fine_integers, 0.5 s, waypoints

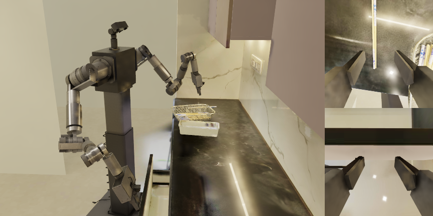R 482 -734 155, 43 13 -90, 29 -96 0, 43. L 487 414 341, 19 9 -98, 48 -88 1, 42. Camera 944 -1678 989, -32 88 -34, 94 34 0
48227,-73355,15540,-29617,-4322,-6938,4339,48695,41371,34050,-29862,-7575,-3169,4245

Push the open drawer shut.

51437,-72322,15542,-29452,-4297,-7423,4246,48699,41357,34057,-29863,-7584,-3175,4264
